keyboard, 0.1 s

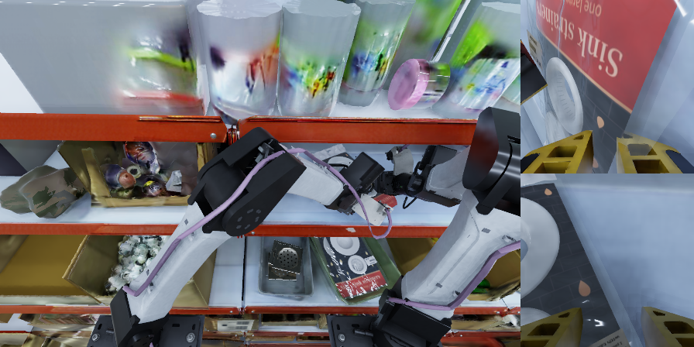R 386 536 502, -8 63 77, 99 -1 11, 38. L 280 540 441, 50 68 53, -49 73 -48, 13. Camera 874, 1 72 70, 100 -2 0

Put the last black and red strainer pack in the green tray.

R> d2 r9 w2 i2 e2 j1 z16 L> a1 r2 x13
